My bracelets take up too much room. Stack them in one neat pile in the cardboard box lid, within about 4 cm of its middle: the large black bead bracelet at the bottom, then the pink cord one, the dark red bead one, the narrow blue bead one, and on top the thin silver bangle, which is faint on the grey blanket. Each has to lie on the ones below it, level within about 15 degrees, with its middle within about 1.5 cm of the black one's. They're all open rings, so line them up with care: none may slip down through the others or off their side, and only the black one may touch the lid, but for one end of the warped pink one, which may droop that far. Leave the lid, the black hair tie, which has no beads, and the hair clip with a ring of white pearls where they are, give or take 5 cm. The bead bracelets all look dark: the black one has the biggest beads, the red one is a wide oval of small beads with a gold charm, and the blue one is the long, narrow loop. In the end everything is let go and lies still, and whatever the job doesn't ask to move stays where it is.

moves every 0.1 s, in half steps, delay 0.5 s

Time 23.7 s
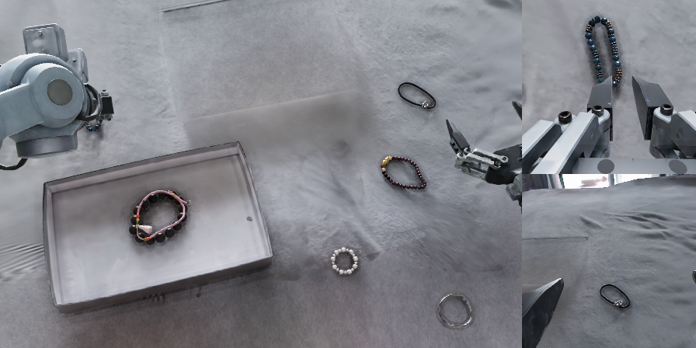C567 R585683352472526593596499529102e617693197 L442706359492590542598500520017e393598266

hold
hold
hold
R500502500e504496500
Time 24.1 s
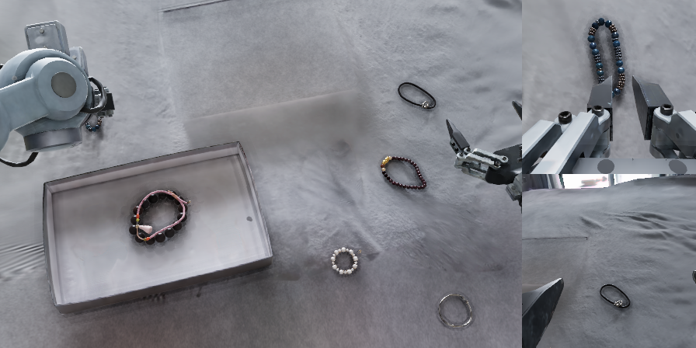C567 R585683352472526593596499529102e617693197 L442708361491591541597500523017e392601268

R498506498498496498500e514484501
R494514494494492494500e530468502
R494522494489488491500e544450505
R491528493487486489500e555434506
R495534488485484489500e561418510
R493540484481482487500e563404514
R497542482477482484500e562390524
R497542480477480484500e558376532
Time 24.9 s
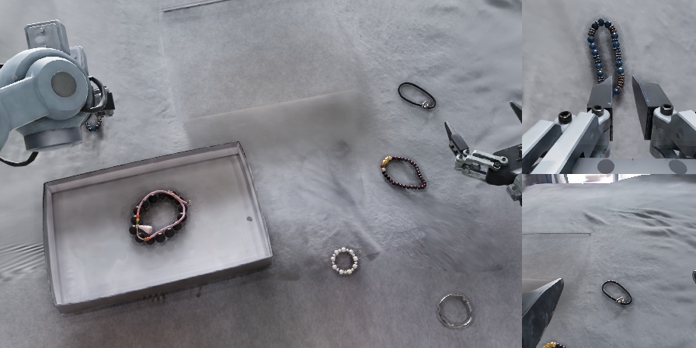C567 R584684351469529591594497533102e621688197 L442707361491591541597500523017e392601268

R499542480475480484500e549366541
R502544478473482482500e538360551
R503538480473482482500e524358558
R499536480473482482500e511358567
